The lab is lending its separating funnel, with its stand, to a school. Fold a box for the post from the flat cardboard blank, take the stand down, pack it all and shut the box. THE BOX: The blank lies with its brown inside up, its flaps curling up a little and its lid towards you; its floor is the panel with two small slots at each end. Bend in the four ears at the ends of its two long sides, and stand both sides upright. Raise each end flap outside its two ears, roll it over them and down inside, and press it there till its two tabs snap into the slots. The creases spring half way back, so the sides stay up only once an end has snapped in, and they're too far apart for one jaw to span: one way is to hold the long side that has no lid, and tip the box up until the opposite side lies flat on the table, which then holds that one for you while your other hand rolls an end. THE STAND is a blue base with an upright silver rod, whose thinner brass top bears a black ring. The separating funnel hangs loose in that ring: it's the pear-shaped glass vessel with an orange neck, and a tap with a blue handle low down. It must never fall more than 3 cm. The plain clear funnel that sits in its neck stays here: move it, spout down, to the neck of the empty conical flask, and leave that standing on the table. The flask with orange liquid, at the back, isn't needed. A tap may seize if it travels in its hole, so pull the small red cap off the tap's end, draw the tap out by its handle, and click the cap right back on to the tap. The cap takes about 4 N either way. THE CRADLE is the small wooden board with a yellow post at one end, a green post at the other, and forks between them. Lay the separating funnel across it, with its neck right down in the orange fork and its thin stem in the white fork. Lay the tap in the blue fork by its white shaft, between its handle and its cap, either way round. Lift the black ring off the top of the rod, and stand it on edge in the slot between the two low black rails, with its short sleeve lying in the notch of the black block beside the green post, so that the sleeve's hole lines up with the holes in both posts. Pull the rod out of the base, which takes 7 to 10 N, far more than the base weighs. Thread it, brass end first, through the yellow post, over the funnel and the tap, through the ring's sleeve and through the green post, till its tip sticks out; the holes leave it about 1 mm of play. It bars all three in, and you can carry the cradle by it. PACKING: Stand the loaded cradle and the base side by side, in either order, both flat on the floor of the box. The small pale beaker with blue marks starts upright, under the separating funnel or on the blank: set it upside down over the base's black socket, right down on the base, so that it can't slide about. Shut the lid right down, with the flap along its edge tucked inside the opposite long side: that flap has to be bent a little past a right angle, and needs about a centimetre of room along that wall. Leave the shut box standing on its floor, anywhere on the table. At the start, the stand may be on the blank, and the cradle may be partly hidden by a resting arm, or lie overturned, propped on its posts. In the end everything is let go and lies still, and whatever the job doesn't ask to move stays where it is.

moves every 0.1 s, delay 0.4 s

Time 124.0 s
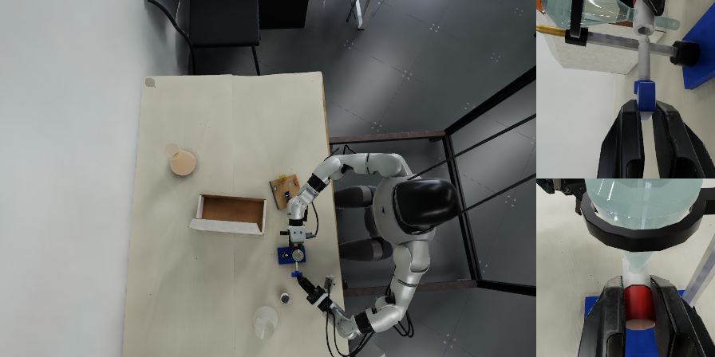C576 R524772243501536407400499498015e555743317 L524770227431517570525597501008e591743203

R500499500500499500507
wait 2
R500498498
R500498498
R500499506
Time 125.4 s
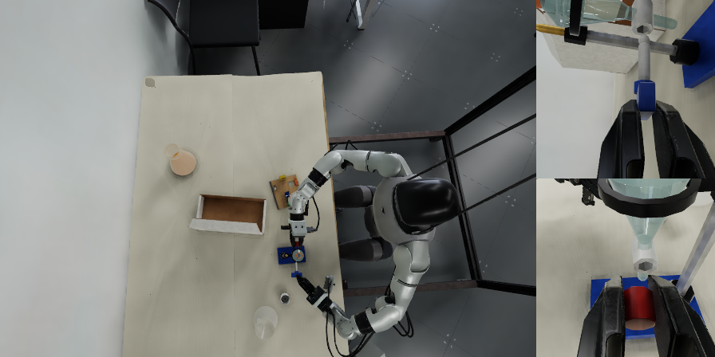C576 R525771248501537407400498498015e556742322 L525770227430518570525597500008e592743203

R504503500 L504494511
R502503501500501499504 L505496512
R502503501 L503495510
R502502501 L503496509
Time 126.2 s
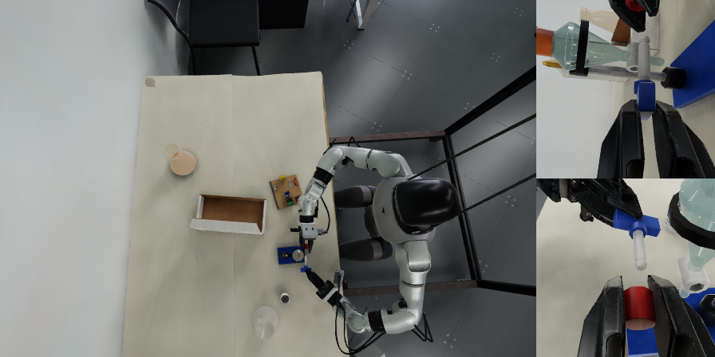C576 R533769246502536407400498497015e558743326 L532769232430518569524597500008e602741200

L501498502
hold
hold
hold
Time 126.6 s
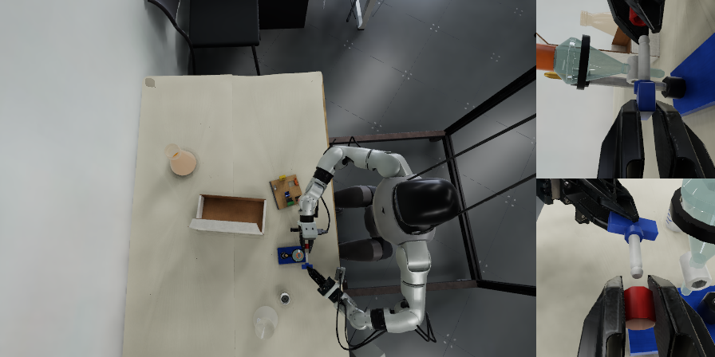C576 R533770246502536407400499498015e558743326 L533768234430517569524597500008e603741200

L501499504
L501499509
L500499511
L500499510
L500499509
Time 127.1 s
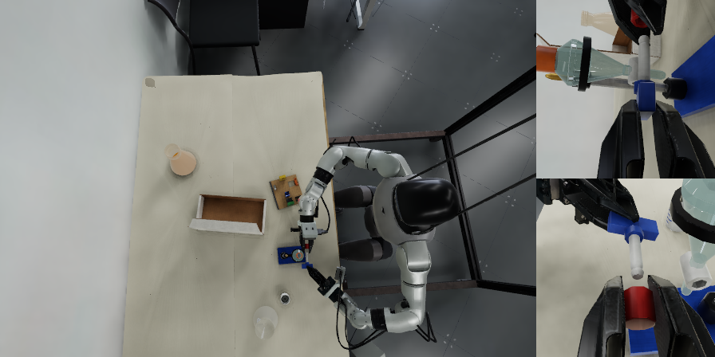C576 R533770246502536407400499498015e558743326 L533768234430517569524597500008e604741200

L500500510
L500500507
R501499499 L501500506
R502498497499499499500 L502499505501501500500
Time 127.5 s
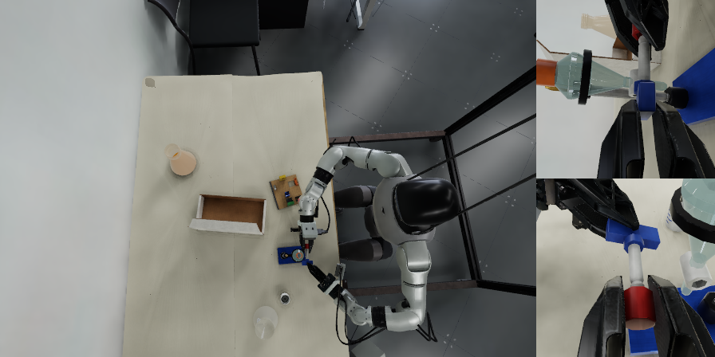C576 R533770246502536407400499498015e558743326 L533768237430517569524597500008e604741200

R503497496 L502499507
R503496495498498500500 L503499508501503500500
R503495495498498500500 L503498509502503500500
R504494494497498501500 L504498510502503500500
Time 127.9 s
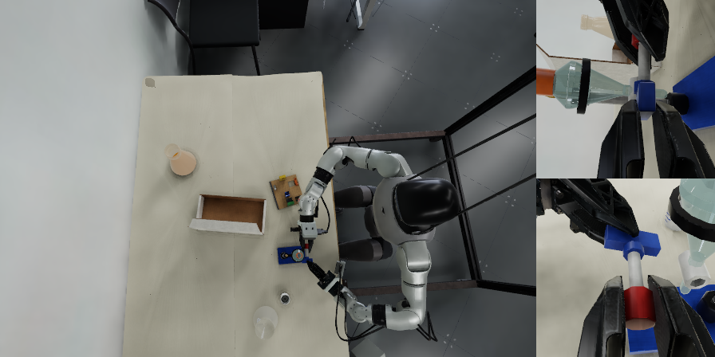C576 R533770246501536407400499498015e558743326 L533768239430517569524597500008e605742201

R503494494497498501500 L504498509502503500500
R502495495 L503498507
R502495496 L503499507502503500500
R502495496 L503499507502503500500
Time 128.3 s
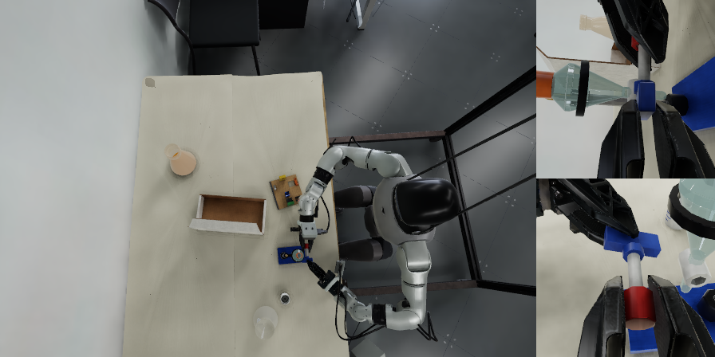C576 R533770246501536407400500498015e558743326 L533768239430518569524597499008e605742201

R502495496 L503499506502503500500
R502495496 L504499506502502500500
R502495496 L504499506
R502495496 L503499506
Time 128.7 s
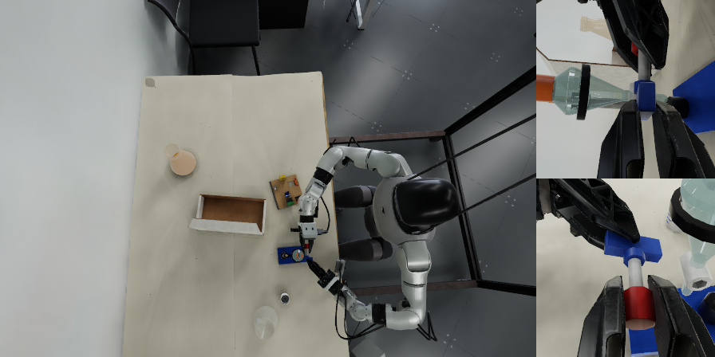C576 R533770246502535406400499498015e558743326 L533768240430518569524597499008e605742201

R502495496 L503499506
R502495496 L503499506501503500500
R500498499500500501500 L501499503501501500500
R498501502501501501500 L500499500500500500500
